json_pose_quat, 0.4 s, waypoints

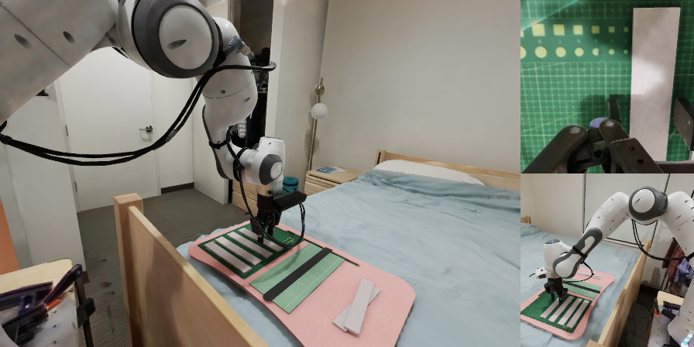R 655 92 41, 1 0 -100, -99 -12 -1, 45. Camera 156 -421 458, 64 72 -26, 76 -65 7
{"arm": {"position": [0.655, 0.092, 0.041], "rotation": [0.005, -0.748, 0.663, -0.004], "gripper": 0.045}}

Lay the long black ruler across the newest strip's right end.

{"arm": {"position": [0.648, 0.048, 0.084], "rotation": [-0.001, -0.608, 0.794, 0.001]}}
